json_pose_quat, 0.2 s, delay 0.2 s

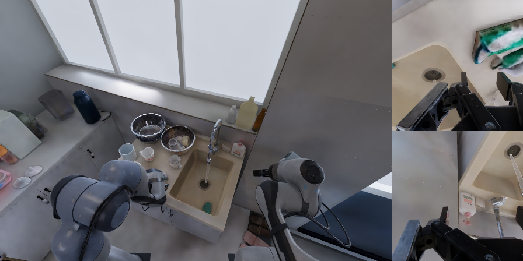R 343 -366 389, 47 0 -88, 0 100 0, 88. L 444 179 65, 41 -31 -86, 73 68 10, 45. Camera -74 -31 1133, 68 0 -73, 1 -100 0
{"right": {"position": [0.343, -0.366, 0.389], "rotation": [0.243, -0.002, 0.970, -0.001], "gripper": 0.088}, "left": {"position": [0.444, 0.179, 0.065], "rotation": [0.259, 0.396, 0.879, -0.058], "gripper": 0.045}}

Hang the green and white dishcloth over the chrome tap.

{"left": {"position": [0.446, 0.182, 0.025], "rotation": [0.255, 0.401, 0.878, -0.057]}}
